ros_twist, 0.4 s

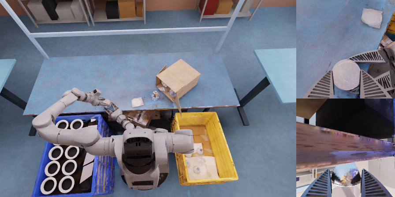R 498 308 33, 75 65 -13, -65 76 -1, 69. L 507 325 86, 26 -43 -87, -86 -51 -1, 58. Camera -176 -38 1318, 50 -2 -87, -4 -100 0

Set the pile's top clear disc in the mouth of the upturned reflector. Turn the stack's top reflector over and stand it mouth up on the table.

right_twist: {linear: {x: 0.000, y: -0.001, z: 0.001}, angular: {x: 0.00, y: 0.00, z: 0.00}}
right_gripper: {position: 0.064}
left_twist: {linear: {x: 0.000, y: 0.000, z: 0.000}, angular: {x: 0.00, y: 0.00, z: 0.00}}
left_gripper: {position: 0.054}
